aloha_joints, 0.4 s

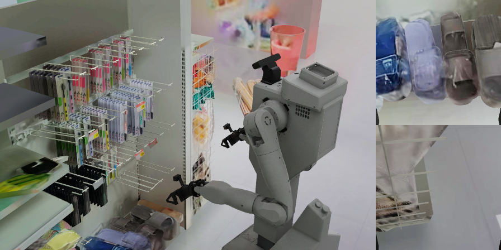R joints 5 -9 -1 96 0 -40 1, 604 -301 424, 78 -9 -62, 1 -99 15, 90. L joints -32 6 14 -117 4 34 -1, 398 394 436, 77 23 -59, 17 -97 -15, 89. Torso joints -485. Base. Camera -1111 1817 1953, 62 -63 -46, -71 -70 0
[-0.563, 0.102, 0.251, -2.047, 0.070, 0.589, -0.010, 0.99, 0.082, -0.159, -0.013, 1.681, 0.007, -0.703, 0.012, 0.99, -0.485, 0.000, 0.000, 0.000]

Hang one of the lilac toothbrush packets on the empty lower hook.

[-0.626, 0.086, 0.286, -2.077, 0.085, 0.559, -0.003, 0.99, 0.082, -0.159, -0.013, 1.681, 0.007, -0.703, 0.012, 0.99, -0.485, 0.020, -0.003, -0.023]
